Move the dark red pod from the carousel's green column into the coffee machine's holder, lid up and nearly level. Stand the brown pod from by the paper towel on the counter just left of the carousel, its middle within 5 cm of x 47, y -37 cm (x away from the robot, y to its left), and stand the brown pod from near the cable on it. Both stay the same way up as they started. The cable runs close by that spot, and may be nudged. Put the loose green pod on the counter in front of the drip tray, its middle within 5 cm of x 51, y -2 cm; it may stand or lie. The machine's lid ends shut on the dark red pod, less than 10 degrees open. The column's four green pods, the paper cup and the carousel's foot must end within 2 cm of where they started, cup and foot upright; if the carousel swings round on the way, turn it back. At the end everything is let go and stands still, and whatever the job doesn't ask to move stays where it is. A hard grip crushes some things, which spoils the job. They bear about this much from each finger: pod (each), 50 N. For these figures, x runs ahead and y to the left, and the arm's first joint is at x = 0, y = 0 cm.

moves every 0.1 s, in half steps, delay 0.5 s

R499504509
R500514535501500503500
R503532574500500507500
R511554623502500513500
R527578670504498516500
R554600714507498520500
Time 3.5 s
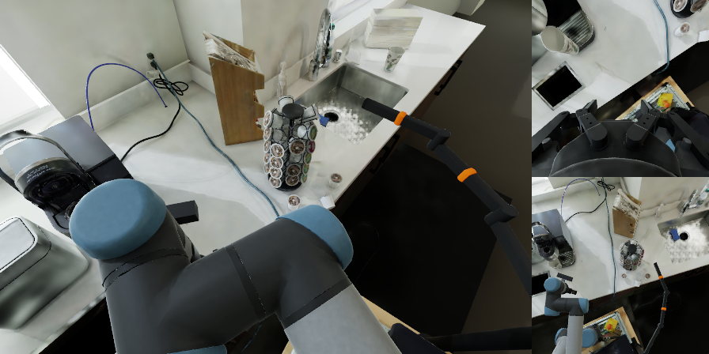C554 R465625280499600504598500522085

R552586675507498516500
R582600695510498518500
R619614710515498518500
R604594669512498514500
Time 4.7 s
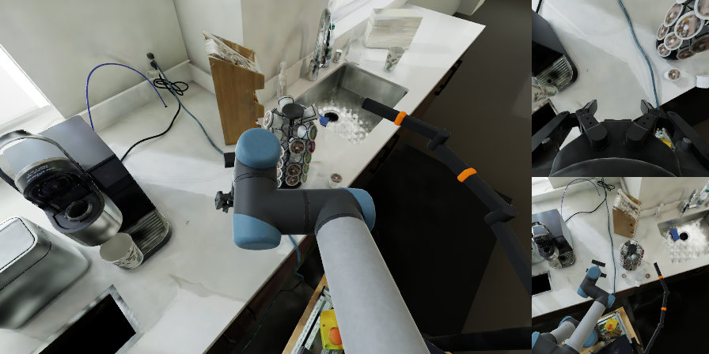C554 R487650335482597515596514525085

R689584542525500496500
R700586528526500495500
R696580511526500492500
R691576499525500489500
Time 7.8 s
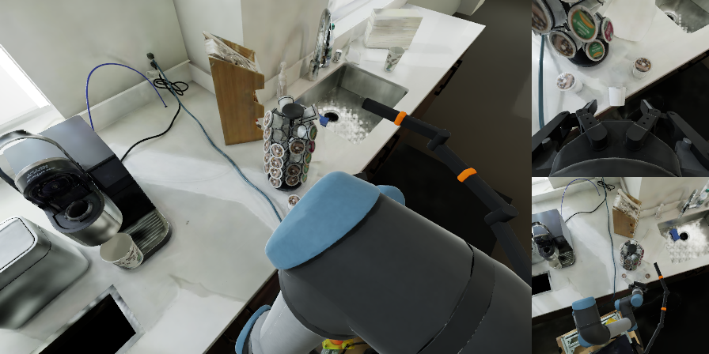C554 R560688360485586548596500529085

R497516510
R497514510
R497514510
R498512511
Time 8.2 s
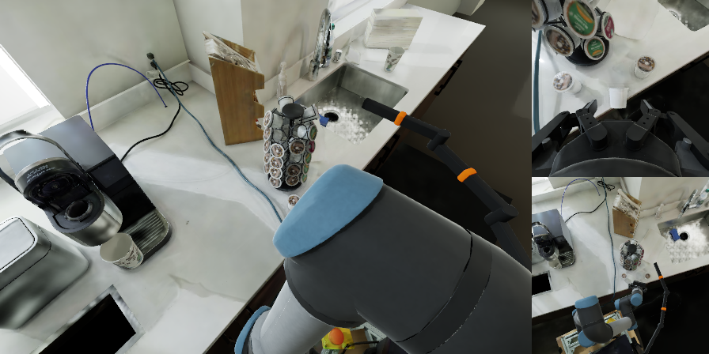C554 R559690361485586548596500529085

R498510511
R498508511
R499508509
R499506509
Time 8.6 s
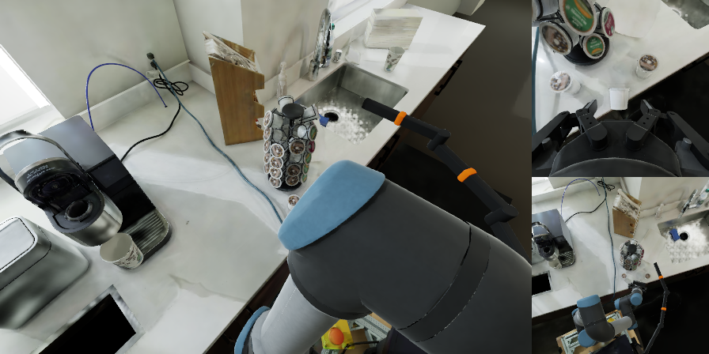C554 R558693361485586548596500529085

R499506509
R499506509
R499506509
R499506509
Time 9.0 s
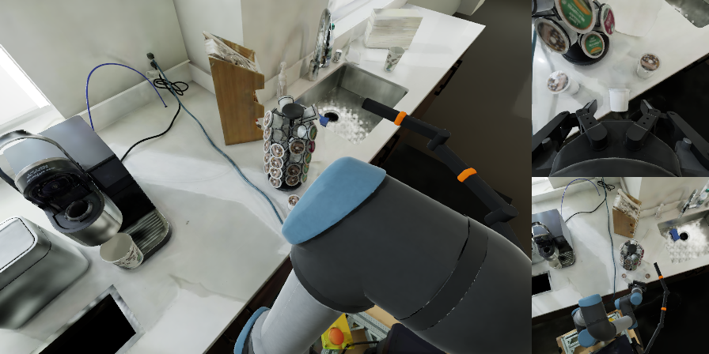C554 R558694362485586548596500529085

R500506507
R500506507
R500504507
R499504509
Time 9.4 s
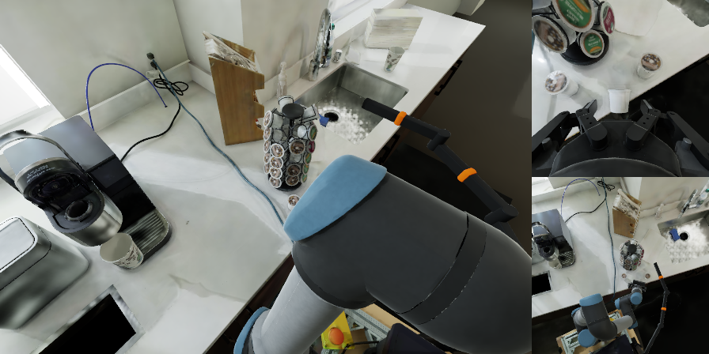C554 R558695363485586548596500529085

R499504509
R500504507
R500502507
R501502505
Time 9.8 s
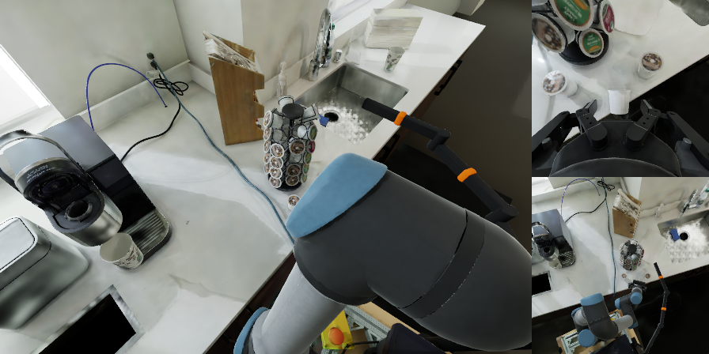C554 R557696363485586548596500529085

R500500504
R500500504
R500498504
hold
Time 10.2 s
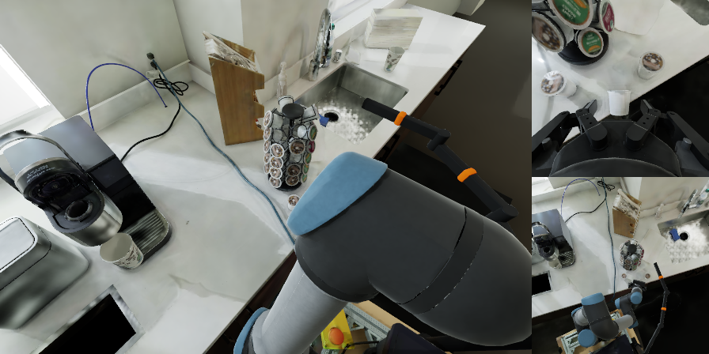C554 R557697363485586548596500529085

hold
hold
hold
hold
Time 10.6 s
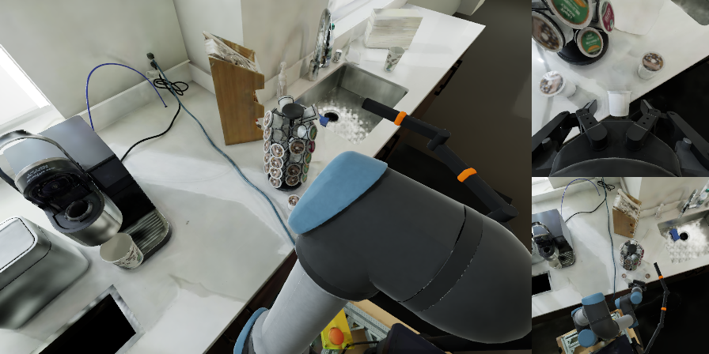C554 R557697364485586548596500529085

R501500498500500500460
R501500498500500500460
R501500498500500500460
hold
R501500498500500500460
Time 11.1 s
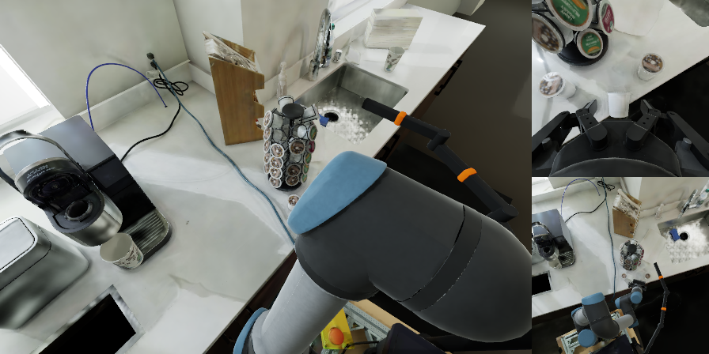C554 R557697364485586548596500530085

R501500498500500500460
R501500498500500500460
R500500500500500500460
R498500499500500500463
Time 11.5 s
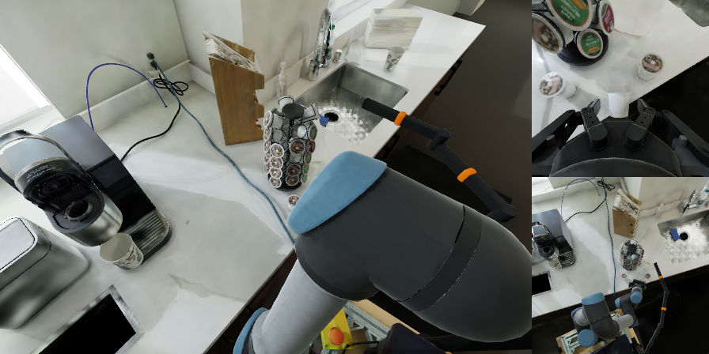C554 R557697364485586548596500530067

R498500499498500499464
R498500499498500499464
hold
hold
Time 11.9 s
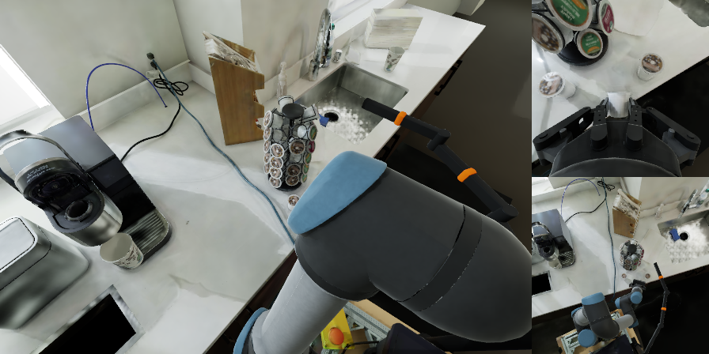C554 R557697364485586548596500530037

hold
hold
R497484501
R494468499
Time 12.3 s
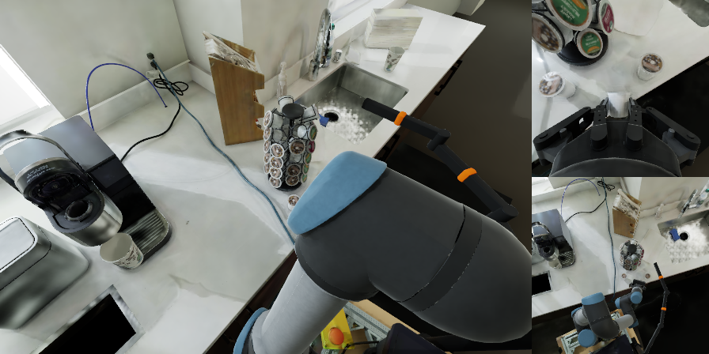C554 R557697364486586548596500530037

R476446490
R459430483
R433418472
R413412462
R406416458
R406422458
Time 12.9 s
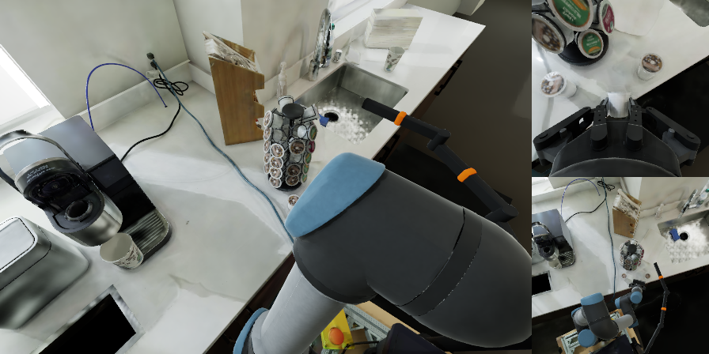C554 R557695364486587547596500530037

R421438465
R436450471
R456468481
R472480488
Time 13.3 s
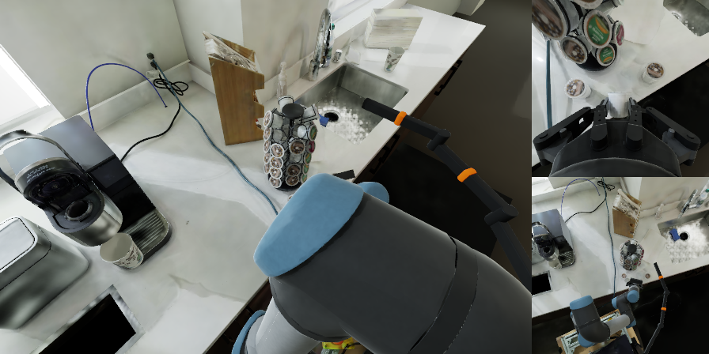C554 R551686361486587547596500529037

R482488494
R490494497
R494496499
R496498500
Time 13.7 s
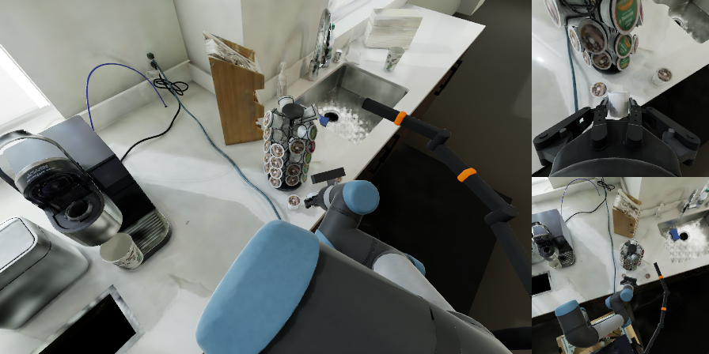C554 R540678356486587548596500530037

hold
hold
hold
hold
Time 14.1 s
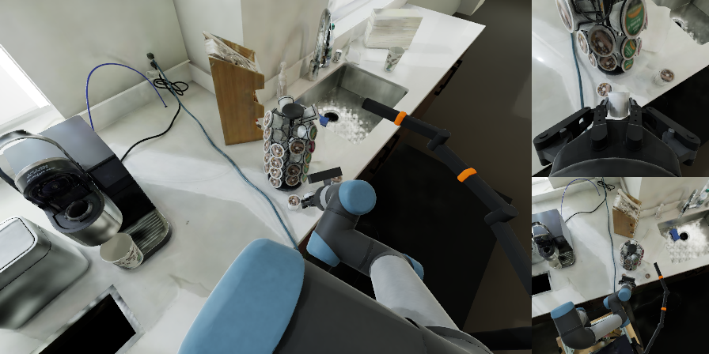C554 R539676355486587548596499530037

hold
R495502501
R477504503499500502490
R449510504496500502490
R414516505493498500490
R376524501491498499490
R342530497489498498490
R311532490488498497490
R284534476489500496490
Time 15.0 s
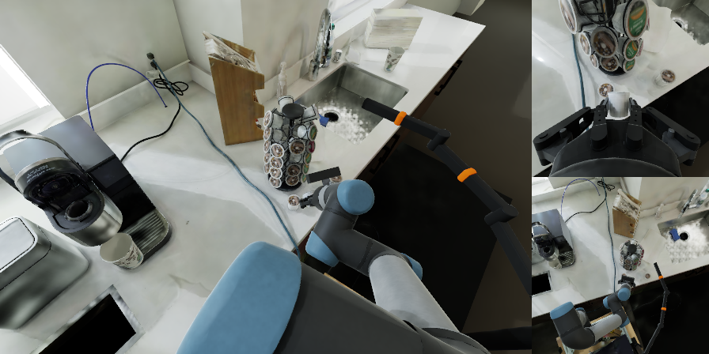C554 R537676355485587547596500530037

R264536462491500495490
R249534444494500494490
R305526452
R302524438
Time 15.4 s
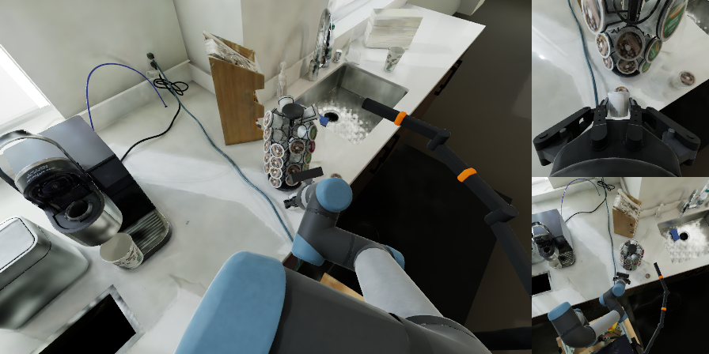C554 R524679355485588544595501530037

R298524422
R281524403504502498490
R273524381505502499490
R325518403505502499490
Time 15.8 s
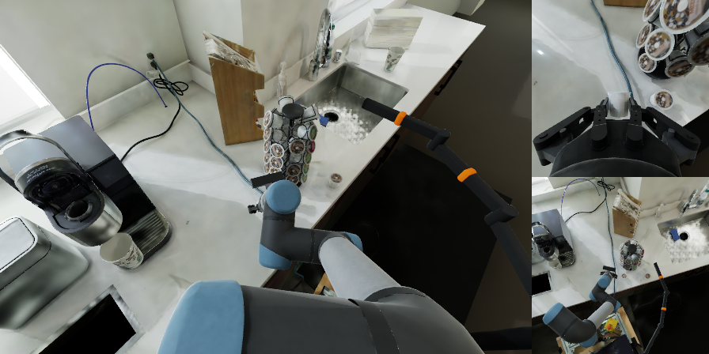C554 R493683350487591540595500530037

R333516394509500501490
R341514387510500503490
R345512378511500504490
R352510373510500506490
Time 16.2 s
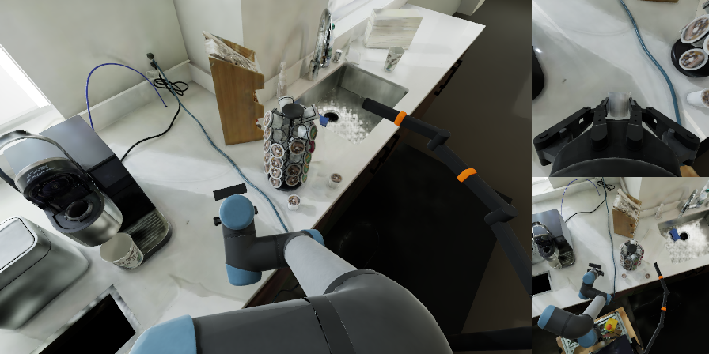C554 R468686340488591540595499530037

R372508380510500506490
R396506397509500505490
R425504423507500504490
R451504453
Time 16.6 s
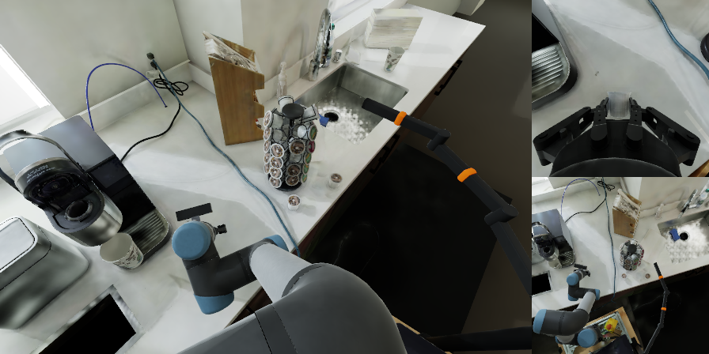C554 R450688328488590543595498530037

R471502474
R484502488
R492502498
R495500501
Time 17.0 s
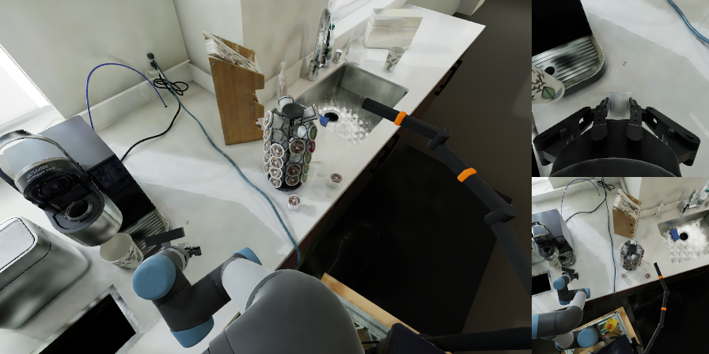C554 R433689312486587547595499530037

R496500502
R498500503
hold
hold
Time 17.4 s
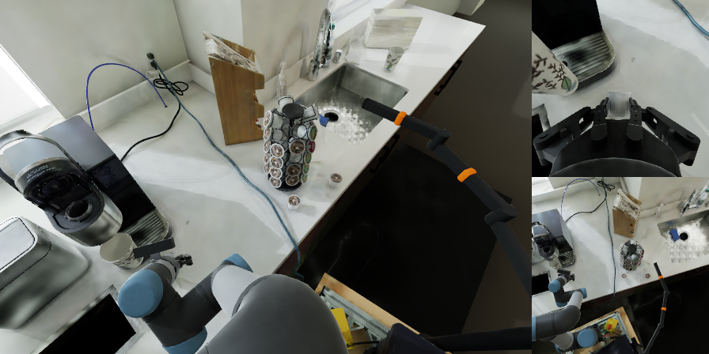C554 R430689309486587547595499530037

hold
hold
hold
R500506500
